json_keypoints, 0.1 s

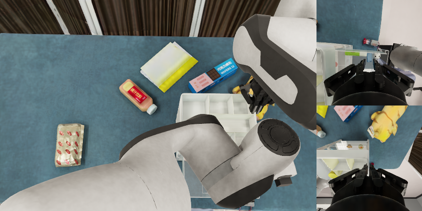R 445 -267 241, -35 -2 -94, 7 -100 0, 5. L 247 -231 155, -15 -8 -99, -97 -16 16, 27. Camera 184 -22 852, 37 4 -93, 9 -100 -1
{"right": {"points": [486.4, -264.6, 353.3, 443.7, -254.7, 240.9, 445.5, -279.6, 240.8]}, "left": {"points": [264.8, -222.2, 273.1, 223.8, -235.3, 158.6, 269.5, -227.6, 151.0]}}

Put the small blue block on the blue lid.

{"right": {"points": [486.7, -264.7, 353.1, 444.1, -257.2, 240.8, 445.5, -277.2, 240.7]}, "left": {"points": [264.8, -222.2, 273.1, 236.9, -233.0, 156.5, 256.4, -229.8, 153.2]}}
